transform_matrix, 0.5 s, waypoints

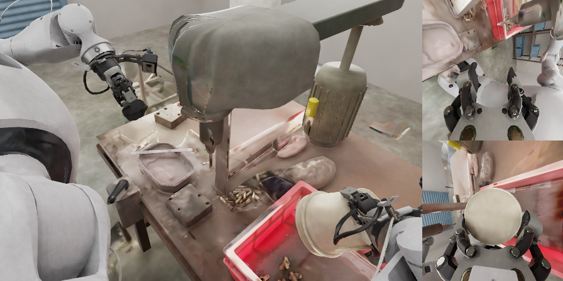R 425 -468 241, 61 42 -67, -12 -78 -61, 112. L 305 45 294, 3 -78 -63, -28 -61 74, 62. Camera 13 -484 687, 55 53 -64, 69 -72 0
right matrix: 0.781 -0.124 0.612 0.425 -0.456 -0.783 0.423 -0.468 0.427 -0.610 -0.668 0.241; gripper: 0.112
left matrix: 0.959 -0.280 0.035 0.305 -0.151 -0.613 -0.776 0.045 0.238 0.739 -0.630 0.294; gripper: 0.062

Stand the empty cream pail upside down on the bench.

right matrix: 0.794 -0.124 0.595 0.429 -0.424 -0.815 0.396 -0.465 0.436 -0.566 -0.699 0.246; gripper: 0.101
left matrix: 0.959 -0.280 0.035 0.305 -0.150 -0.612 -0.777 0.045 0.239 0.740 -0.629 0.294
